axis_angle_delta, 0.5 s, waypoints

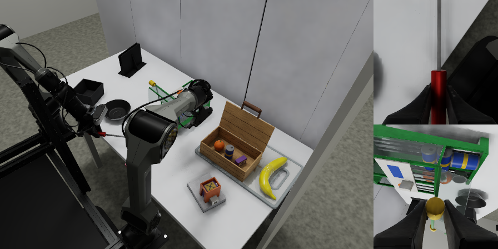R 359 -76 191, 23 60 -76, -96 3 -27, 21. L 105 147 49, 21 -24 -95, -81 -59 -3, 18. Camera -122 -603 836, 48 49 -73, 72 -70 0

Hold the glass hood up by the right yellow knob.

right gripper: 1.8
left position: 2.2 2.2 9.2; rotation: -0.77 -0.45 0.45 18.5; gripper: 0.0
